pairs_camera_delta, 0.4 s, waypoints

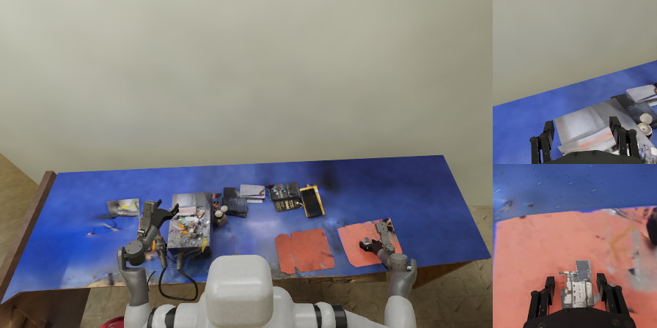R 580 377 1402, -8 -8 99, 99 -14 7, 55. L -330 170 1240, 26 -59 77, 97 20 -17, 72. Camera 1402, -2 -57 -82

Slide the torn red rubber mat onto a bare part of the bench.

R: position x=+0 y=-6 z=-8 rotation rx=+0.0 ry=-0.1 rz=+0.0 grip=+1
